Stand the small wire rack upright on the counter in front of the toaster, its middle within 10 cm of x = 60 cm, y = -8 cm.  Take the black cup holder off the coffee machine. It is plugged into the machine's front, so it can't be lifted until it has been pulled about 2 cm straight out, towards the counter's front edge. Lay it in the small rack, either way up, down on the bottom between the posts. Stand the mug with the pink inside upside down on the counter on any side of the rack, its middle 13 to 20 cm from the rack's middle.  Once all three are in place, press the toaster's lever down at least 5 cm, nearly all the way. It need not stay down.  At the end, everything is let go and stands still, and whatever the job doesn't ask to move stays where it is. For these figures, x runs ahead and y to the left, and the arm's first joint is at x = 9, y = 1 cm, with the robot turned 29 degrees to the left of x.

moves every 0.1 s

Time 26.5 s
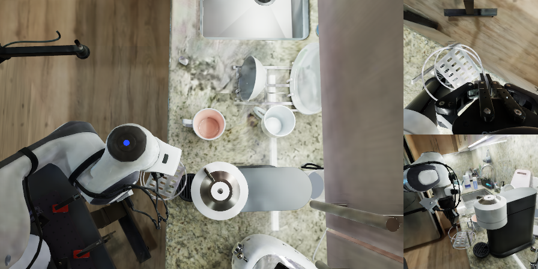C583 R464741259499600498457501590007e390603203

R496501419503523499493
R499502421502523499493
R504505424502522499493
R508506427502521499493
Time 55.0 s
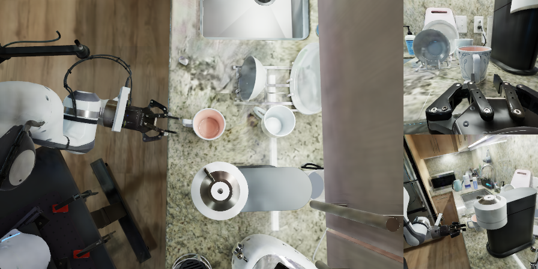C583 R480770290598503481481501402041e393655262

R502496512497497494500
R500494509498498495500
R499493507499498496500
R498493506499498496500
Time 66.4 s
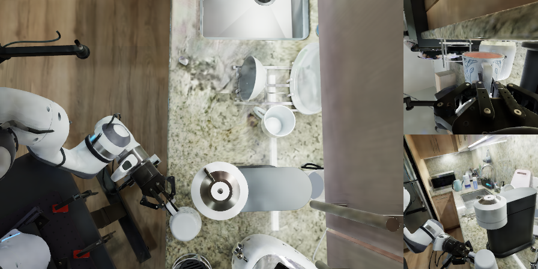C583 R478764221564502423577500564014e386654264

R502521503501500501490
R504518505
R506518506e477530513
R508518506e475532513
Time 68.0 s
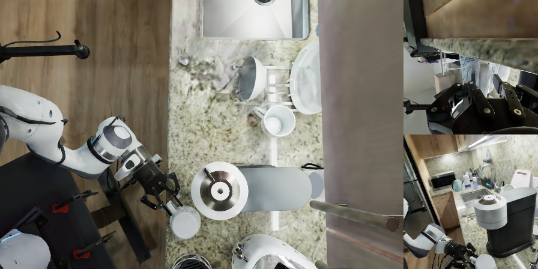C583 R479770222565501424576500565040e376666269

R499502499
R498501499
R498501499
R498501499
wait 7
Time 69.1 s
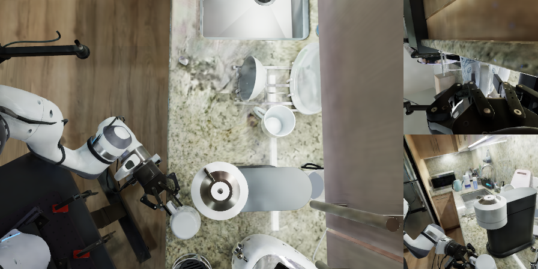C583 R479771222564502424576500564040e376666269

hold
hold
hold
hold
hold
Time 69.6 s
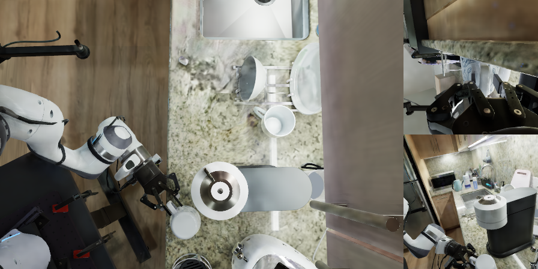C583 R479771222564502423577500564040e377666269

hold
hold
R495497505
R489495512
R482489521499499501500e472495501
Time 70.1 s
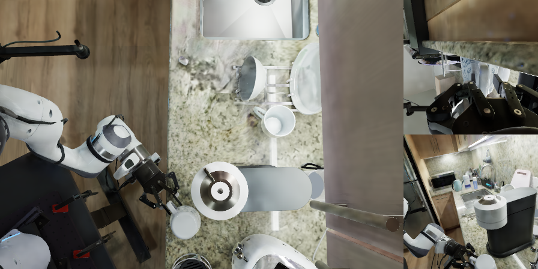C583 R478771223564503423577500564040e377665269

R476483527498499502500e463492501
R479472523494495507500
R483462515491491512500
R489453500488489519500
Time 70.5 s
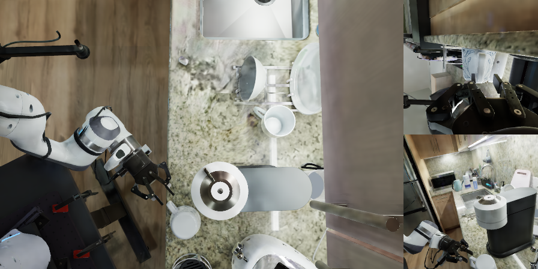C583 R472766231567505426574508567040e368660267

R495449491487487524500e477436477
R499449485487486528500e484428469
R499450482486486530500
R499454480486485530500
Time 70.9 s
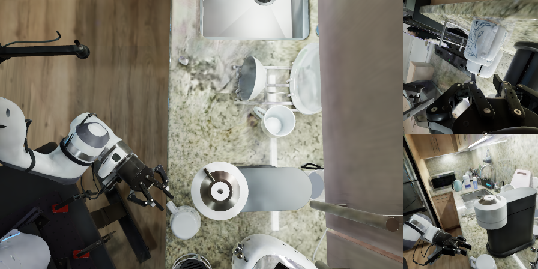C583 R474752228574511434559535572040e364643261

R499458479486484530500
R502463476485484529492
R505467474485483528492
R510472471484482526485
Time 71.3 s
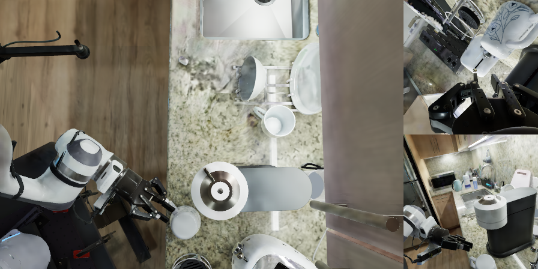C583 R477741221580521443535560572030e366626249

R513475469484481525490
R517478467483480524484e523450436
R520479466482479524491e525453431
R523482469483479523484
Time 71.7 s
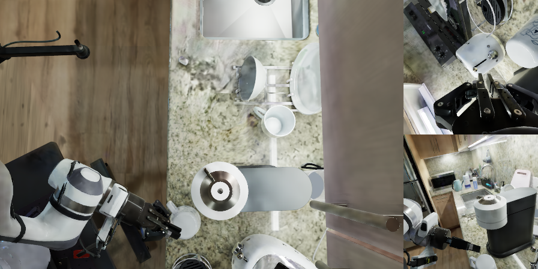C583 R483735211584528453510576564012e371614236

R526483472483479523491
R530485480483479522490
R535486486483478522500
R540487497484479519500
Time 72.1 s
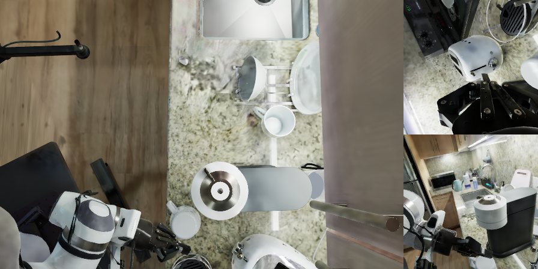C583 R490732201583542464479585549000e378606220

R546486505485480516500
R546485509487483513500
R544486510489485511500
R536487510491488507500e517501490
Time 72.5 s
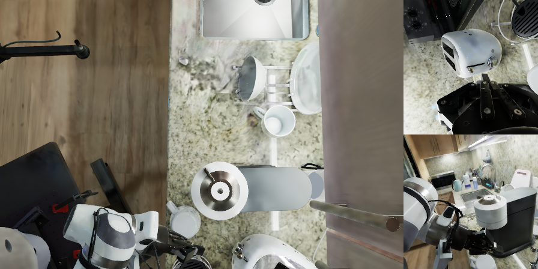C583 R500732201580552472457584532000e385605213

R529488509493490505500
R520489508495493502500
R515490507497495501500
R512491506497496500500
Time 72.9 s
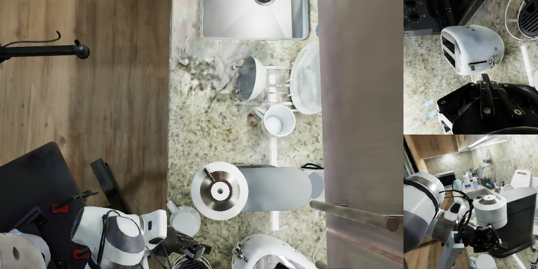C583 R503731202580554473453584528000e388605212

R511491506498496500500
R511491505498496500500
R511491504498497500500
R510492503498498499500
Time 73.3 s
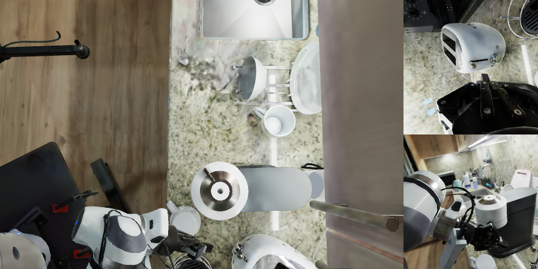C583 R505730203580554475452584526000e388605212

R507494501
R503497500
hold
hold
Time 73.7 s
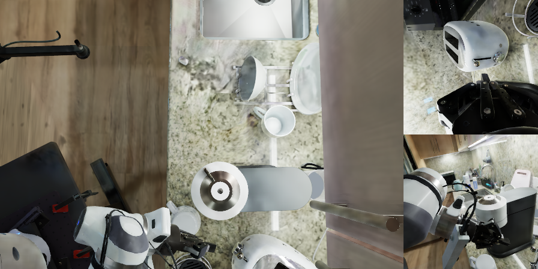C583 R506729203581553475452584525000e388605212

hold
hold
hold
hold
hold
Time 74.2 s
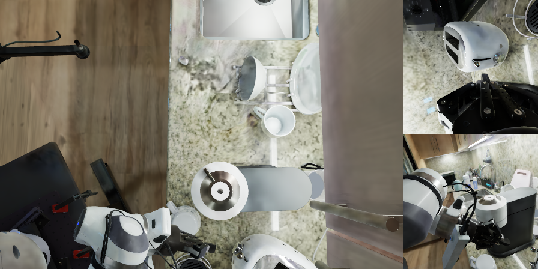C583 R506729203581553475452584524000e388605212

hold
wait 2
R512501495
R526502490
R538502484
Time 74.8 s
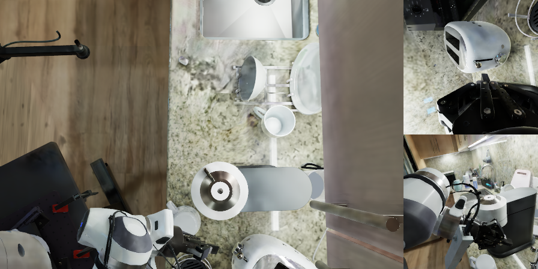C583 R509729201581553475452584524000e390606213

R545503481
R543505483
R539509487e534519514
R529513493e529517511
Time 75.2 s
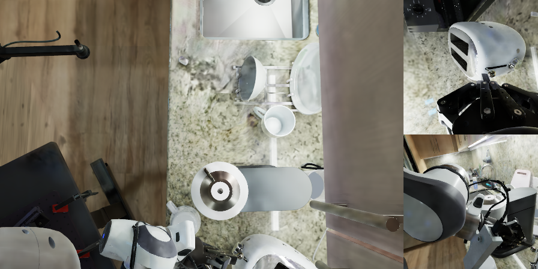C583 R521729195581552474453585524000e398610217

R520516498
R512519501
R507522503
R505527504
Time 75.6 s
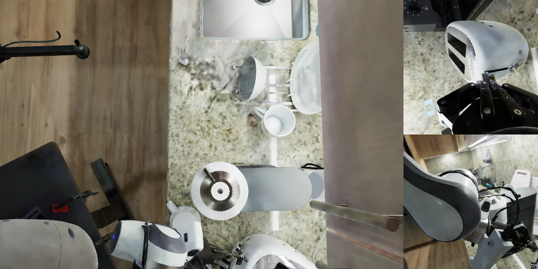C583 R524733195581553474452584524000e403614220

R504531503
R505531502e521515505
R505530502e521514503
R505528501
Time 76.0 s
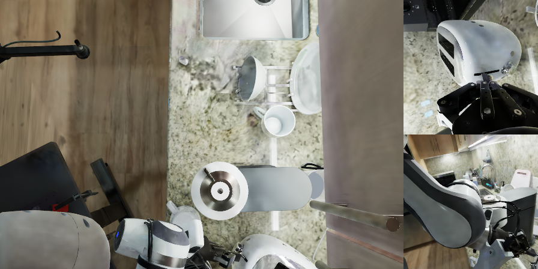C583 R524740195580554474451584524000e407617222

R505520501
R505517502
R505515502
R505515502
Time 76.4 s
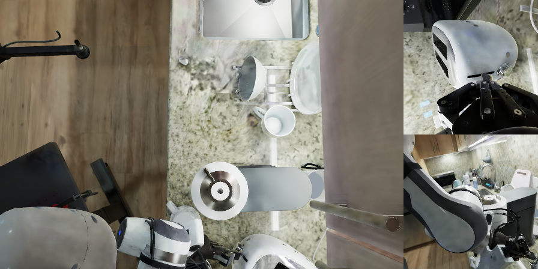C583 R524745195580554474451584524000e410619222

R505516502
R505516502e512508498
R505516502e513508497
R505514501
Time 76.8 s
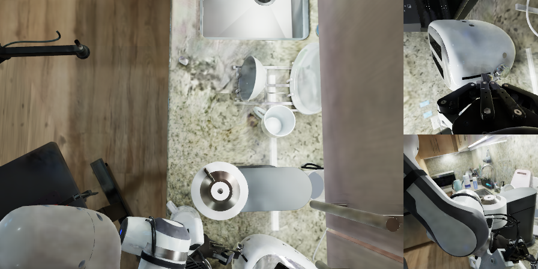C583 R524748195580554474451584524000e412621223

R505510502
R505507502
R505505502
R505505502
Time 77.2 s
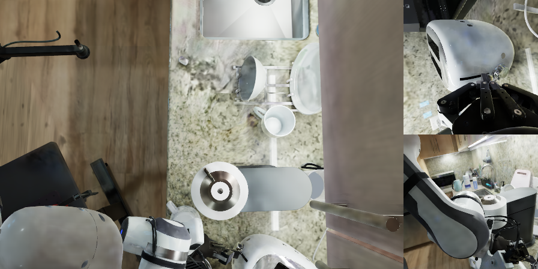C583 R524749195580554474451584525000e412621222

R505505502
R504504501
R504503501
R504502501
R504502501
R504491501
R504480501
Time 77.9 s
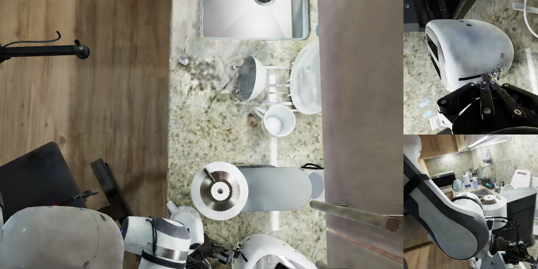C583 R524750195580554474451584525000e413621222

R504462501
R503446501
R490446505e465462460
R477451509e460459453
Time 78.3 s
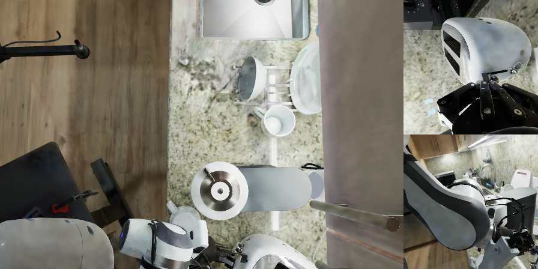C583 R528736195582551474454586523000e408616218

R463469511502500503520
R452484513502500503520
R454494512502500503539
R460496510501500501530
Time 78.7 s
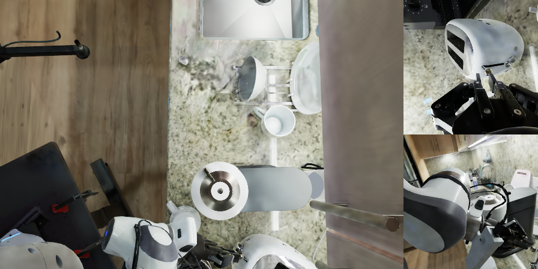C583 R519731198581553475452584524026e400609209

R470496506501501500528
R477495503500501500519
R483495500500501500510
R488494499
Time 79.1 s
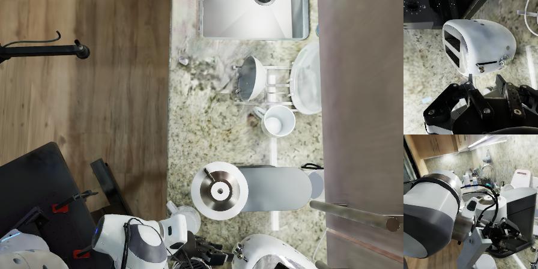C583 R515732199580554476451584524050e397606206

R490495498
R491495499
R491496499
R492496499
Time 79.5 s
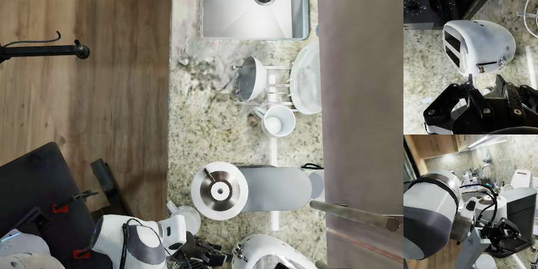C583 R514731199580554475451584524050e397606205

R493496500
R495497500
R497497500
hold
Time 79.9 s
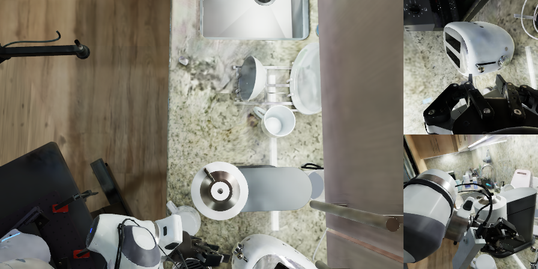C583 R512730199580554475451584524050e395605203

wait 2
R502501500
R502501500
R502501500
R502501500
R502501500
R502501500
R502501500
R502501500
R502501500
